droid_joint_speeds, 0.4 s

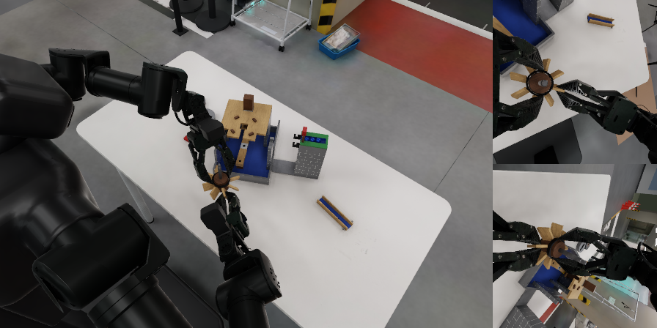R joints 8 -70 40 -120 -17 -7 -3, 346 -121 93, 59 71 -39, 81 -48 34, 6. L joints -62 27 -75 -108 12 53 -58, 372 -77 111, -13 -48 -86, -96 28 -1, 52. Camera 17 -490 976, 42 37 -83, 65 -76 -1

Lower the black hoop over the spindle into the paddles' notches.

[0.00, 0.00, 0.00, 0.00, 0.00, 0.00, 0.00, 1.00, 0.00, 0.00, 0.00, 0.00, 0.00, 0.00, 0.00, 0.83]
